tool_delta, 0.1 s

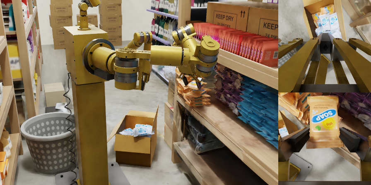R 311 555 1623, 36 83 43, 79 -2 -62, 68. L 22 677 1947, -11 98 19, 89 18 -41, 0. Camera 687, 0 34 94, 100 0 0

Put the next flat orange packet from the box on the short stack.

R513498526492501514459 L500500500500500500500
